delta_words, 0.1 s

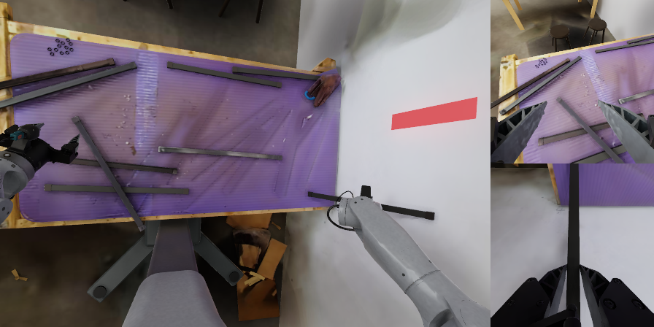R 650 691 -160, 74 67 -5, 7 0 100, 20. L -286 731 68, 18 81 56, 95 -1 -30, 83. Camera 967, 28 96 -2, 96 -28 0

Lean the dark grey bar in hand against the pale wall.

R right 3 down 2 tipaway 0 open 19
